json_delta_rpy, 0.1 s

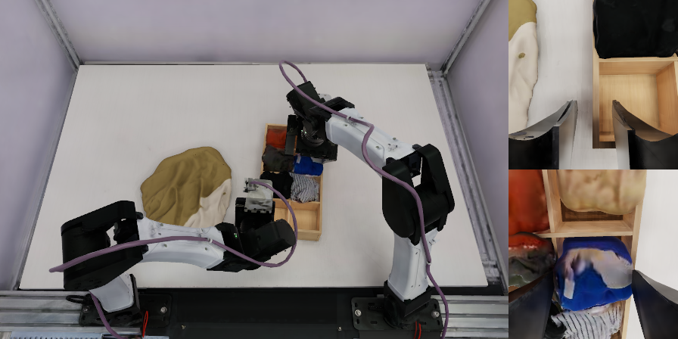R 372 -117 74, 39 -3 -92, -9 -100 -1, 71. L 219 13 62, 89 -8 -45, -9 -100 0, 30. Camera -171 13 947, 50 1 -87, 2 -100 0

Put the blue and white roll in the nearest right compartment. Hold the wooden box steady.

{"right": {"grip": 0.34}, "left": {"position": {"x": -1.0, "y": -0.1, "z": 0.1}, "rotation": {"roll": 0.0, "pitch": 0.5, "yaw": 0.0}, "grip": 0.00}}
